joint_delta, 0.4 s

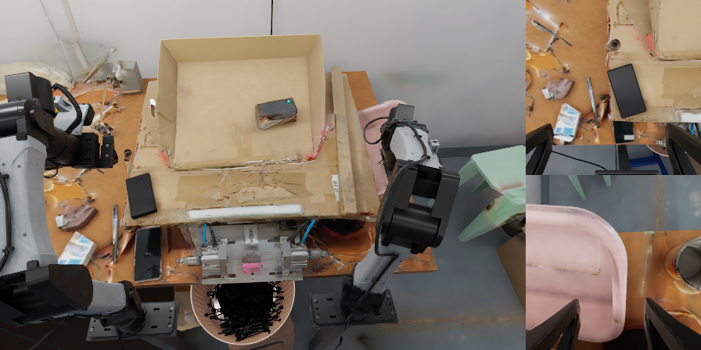R joints -20 97 71 -48 20 68, 321 -448 163, 13 -42 -90, -99 -2 -13, 57. L joints 13 77 98 -85 5 12, 272 315 354, 44 1 -90, 0 -100 -1, 98. Camera -178 -35 910, 57 -3 -82, -5 -100 0

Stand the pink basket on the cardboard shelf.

R463561441624491456499
